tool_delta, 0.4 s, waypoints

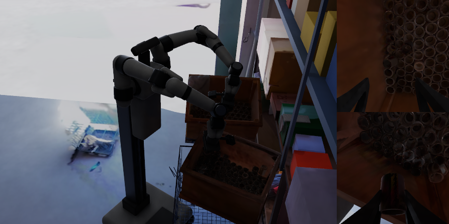R 186 1066 1241, -15 93 35, 8 36 -93, 27. L 308 1050 1554, -13 97 18, 16 -16 97, 56. Base. Camera 2114, 0 56 83, 100 0 0

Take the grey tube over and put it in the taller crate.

R507454462520536475490 L511473422542515507501 B500500500
